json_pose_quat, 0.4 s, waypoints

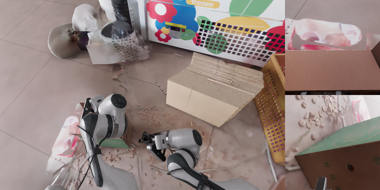R 365 -91 179, 7 79 -61, 39 54 74, 0. L 439 179 277, 1 63 -78, 100 0 1, 35. Camera 154 -207 1097, 49 12 -87, 6 -99 -10
{"right": {"position": [0.365, -0.091, 0.179], "rotation": [0.057, -0.194, -0.877, -0.436], "gripper": 0.000}, "left": {"position": [0.439, 0.179, 0.277], "rotation": [0.230, -0.666, -0.667, -0.241], "gripper": 0.035}}

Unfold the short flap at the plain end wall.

{"left": {"position": [0.437, 0.208, 0.312], "rotation": [0.125, -0.703, -0.689, -0.124], "gripper": 0.034}}
